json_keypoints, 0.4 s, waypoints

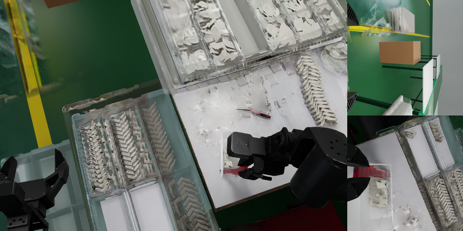R 299 -252 74, 11 27 -96, 92 -38 -1, 16. L 474 223 187, 95 -15 -28, -15 -99 2, 94. Camera 136 -1 969, 38 -13 -92, -32 -95 0
{"right": {"points": [286.0, -285.1, 188.2, 282.2, -245.2, 73.6, 315.7, -259.2, 73.4]}, "left": {"points": [360.1, 240.8, 220.0, 465.4, 166.1, 188.1, 482.7, 279.2, 185.7]}}

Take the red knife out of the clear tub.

{"right": {"points": [243.8, -387.8, 231.7, 274.9, -320.8, 136.6, 291.7, -331.6, 136.6]}}
